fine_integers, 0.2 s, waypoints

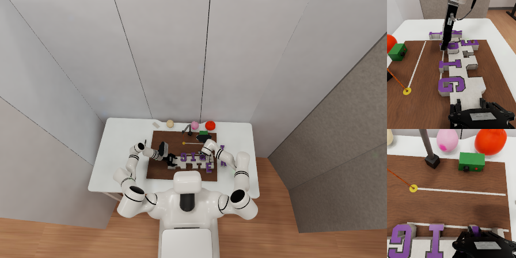R 416 -97 52, 27 1 -96, 6 -100 0, 12. L 346 108 57, 3 -65 -75, -100 -4 -1, 44. Camera -140 -18 1452, 48 0 -88, 3 -100 1
41554,-9744,5174,-31063,-892,-4200,1195,34646,10775,5678,18489,-17766,6985,4436

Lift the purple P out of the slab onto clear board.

41747,-9629,5982,-31041,-900,-4273,31,34413,11245,5093,18637,-17832,6793,4392
